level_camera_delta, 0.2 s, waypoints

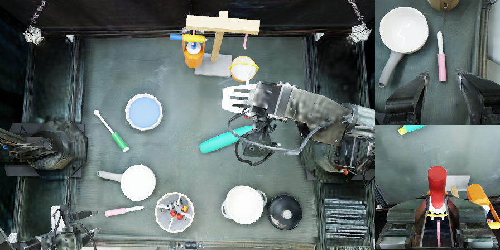R 132 564 131, 0 97 23, -99 -3 10, 17. L -288 719 -202, 59 80 11, 18 0 -98, 36. Camera 843, -3 99 11, 100 3 0

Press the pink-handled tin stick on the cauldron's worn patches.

R497507506500499498483 L500491495499500500501
